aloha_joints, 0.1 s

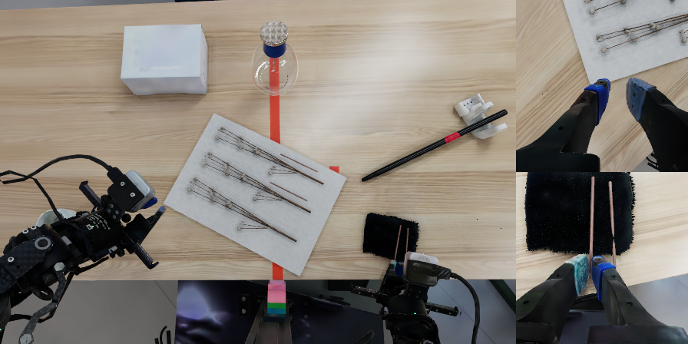R joints -47 25 -13 96 34 -23 -1, 109 -215 17, 60 -14 -79, -22 -98 0, 1. L joints -1 -79 47 108 -50 -10 15, 212 194 119, 39 -41 -82, -72 -69 0, 15. Camera 146 -4 701, 20 5 -98, -1 -100 -6
[-0.011, -1.376, 0.816, 1.883, -0.877, -0.168, 0.257, 0.17, -0.814, 0.428, -0.225, 1.672, 0.588, -0.408, -0.009, 0.01]

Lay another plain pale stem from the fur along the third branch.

[-0.011, -1.376, 0.816, 1.883, -0.877, -0.168, 0.257, 0.16, -0.834, 0.439, -0.223, 1.715, 0.586, -0.428, -0.024, 0.00]
